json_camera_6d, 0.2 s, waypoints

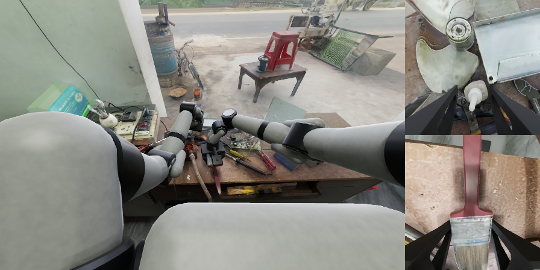R 51 130 695, 4 82 57, -99 12 -9, 58. L -41 -39 810, 7 26 96, 98 16 -12, 49. Base. Camera 606, 0 -69 -72
{"right": {"position": [0.051, 0.130, 0.695], "rotation": [0.143, 0.561, -0.815, -0.989, 0.118, -0.092], "gripper": 0.058}, "left": {"position": [-0.041, -0.039, 0.810], "rotation": [0.180, -0.952, 0.247, 0.981, 0.155, -0.116], "gripper": 0.049}, "base": [0.000, 0.000, 0.000]}

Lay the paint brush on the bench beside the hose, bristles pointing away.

{"right": {"position": [0.051, 0.130, 0.695], "rotation": [0.142, 0.561, -0.816, -0.989, 0.118, -0.092], "gripper": 0.051}, "left": {"position": [-0.040, -0.039, 0.810], "rotation": [0.179, -0.952, 0.247, 0.981, 0.154, -0.119], "gripper": 0.050}, "base": [0.000, 0.000, -0.001]}
